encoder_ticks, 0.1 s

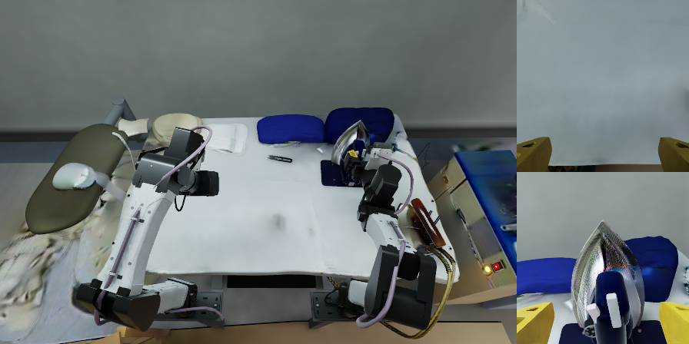R joints -15 77 34 32 -11 1, 408 -313 211, 98 -6 -18, -7 -100 -5, 70. L joints -15 76 89 -81 -5 -14, 267 186 269, 40 0 -92, 0 -100 0, 70. Camera -110 3 926, 54 2 -84, 0 -100 -2
1881,2921,2435,2411,1924,2055,70,1881,2908,3063,1129,1986,1894,70

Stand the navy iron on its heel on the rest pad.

1879,2904,2454,2400,1921,2052,72,1881,2908,3063,1129,1986,1894,71
